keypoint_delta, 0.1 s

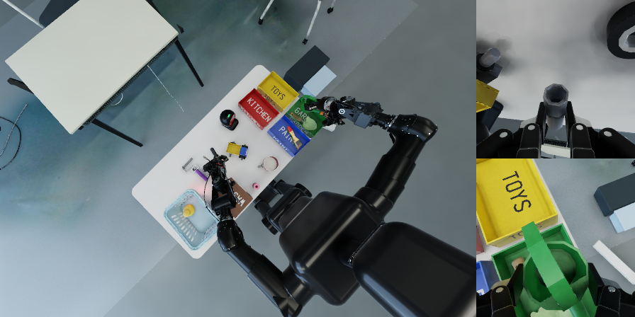R 415 903 405, -18 87 45, 93 0 37, 69. L -131 985 100, -20 80 56, -83 17 -54, 23. Camera 1047, 0 100 10, 100 0 0

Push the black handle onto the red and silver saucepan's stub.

R501527498537502511460502482 L500500500519497512482504488
